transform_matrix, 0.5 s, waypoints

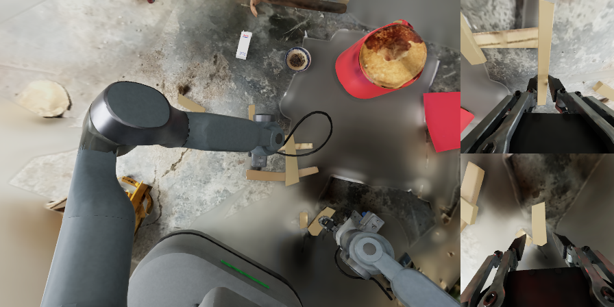R 276 -207 77, 0 0 -100, -20 -98 0, 57. L 450 178 59, 17 11 -98, -47 88 2, 20. Camera 295 184 1011, 5 2 -100, 47 -88 0
right matrix: 0.980 -0.199 -0.001 0.276 -0.199 -0.980 0.003 -0.207 -0.002 -0.003 -1.000 0.077; gripper: 0.057
left matrix: -0.866 -0.469 0.175 0.450 -0.456 0.883 0.110 0.178 -0.206 0.016 -0.978 0.059; gripper: 0.020

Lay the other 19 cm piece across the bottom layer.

right matrix: 0.980 -0.199 -0.002 0.276 -0.199 -0.980 0.003 -0.206 -0.002 -0.003 -1.000 0.077
left matrix: -0.855 -0.501 0.131 0.394 -0.492 0.865 0.096 0.068 -0.161 0.018 -0.987 0.084; gripper: 0.000
